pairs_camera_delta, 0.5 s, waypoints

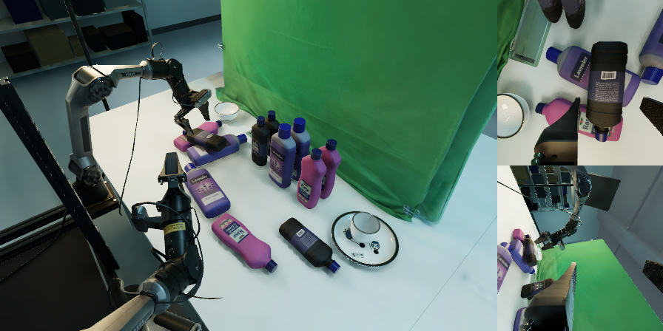R -167 13 666, -19 -84 50, 12 -53 -84, 99. L -184 -152 1103, 35 77 53, -53 63 -57, 90. Camera 771, 0 -73 -68

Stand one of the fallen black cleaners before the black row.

R: position x=+0 y=+0 z=+0 | L: position x=+19 y=+56 z=+29 rotation rx=-5.0 ry=+0.3 rz=+4.0
